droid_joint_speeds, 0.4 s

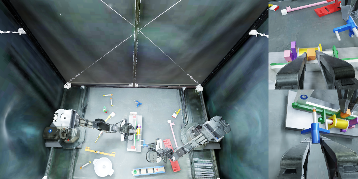R joints 36 1 45 103 -47 -97, -82 -102 91, 36 70 -62, 87 0 50, 13. L joints 3 12 43 3 -31 4, 17 -15 90, 0 -91 -41, -100 4 -9, 13. Camera -219 19 1244, 45 -2 -89, 1 -100 2

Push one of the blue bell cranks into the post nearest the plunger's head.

[0.04, 0.13, -0.08, 0.01, -0.06, 0.06, 1.00, 0.00, 0.00, 0.00, 0.00, 0.00, 0.00, 1.00]
